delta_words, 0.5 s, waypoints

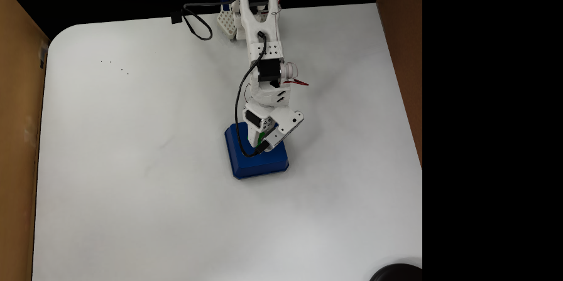R 85 676 254, 3 94 -33, 74 19 64, 25. Camera 749, -1 94 35, 100 1 0

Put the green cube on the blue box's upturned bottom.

R right 1 down 1 tipnear 1 open 12
